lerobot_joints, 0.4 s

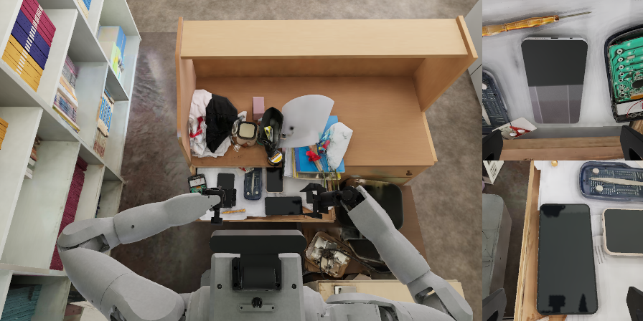R joints 8 -58 17 113 -9 -9 59, 403 -217 105, 8 72 -69, 99 0 11, 89. L joints 45 53 -78 -124 -58 -20 77, 425 119 118, 32 -2 -95, 5 100 0, 85. Camera 57 27 1351, 39 1 -92, 0 -100 -1
{"right_j1.pos": 8.1, "right_j2.pos": -58.1, "right_j3.pos": 16.8, "right_j4.pos": 112.6, "right_j5.pos": -8.8, "right_j6.pos": -8.9, "right_j7.pos": 59.1, "right_grip.pos": 99, "left_j1.pos": 45.2, "left_j2.pos": 53.2, "left_j3.pos": -77.7, "left_j4.pos": -124.2, "left_j5.pos": -57.8, "left_j6.pos": -19.9, "left_j7.pos": 76.6, "left_grip.pos": 95}

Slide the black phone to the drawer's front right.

{"right_j1.pos": 10.1, "right_j2.pos": -59.9, "right_j3.pos": 15.2, "right_j4.pos": 114.5, "right_j5.pos": -10.1, "right_j6.pos": -9.7, "right_j7.pos": 59.0, "right_grip.pos": 100, "left_j1.pos": 45.2, "left_j2.pos": 53.2, "left_j3.pos": -77.7, "left_j4.pos": -124.2, "left_j5.pos": -57.8, "left_j6.pos": -19.9, "left_j7.pos": 76.6, "left_grip.pos": 94}
